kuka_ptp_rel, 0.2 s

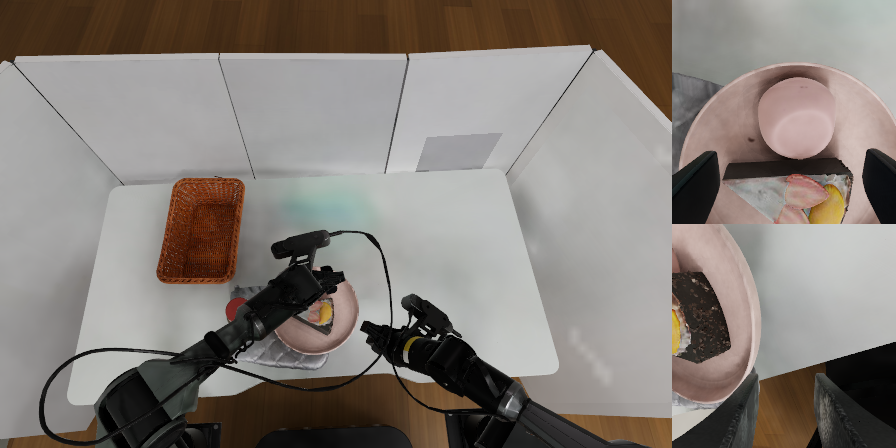R joints 47 70 -39 8 37 73, 178 -88 186, 26 43 -87, -43 -75 -50, 27. L joints -50 100 -81 16 65 -66, 293 59 213, 26 1 -96, 21 -98 5, 80. Camera 66 9 1006, 42 -3 -91, -4 -100 1

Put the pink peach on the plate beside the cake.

R: GRIP(27.2)
L: PTP_REL {A1 -0.11, A2 -0.10, A3 -0.26, A4 0.04, A5 0.40, A6 -0.01}
L: GRIP(80.1)
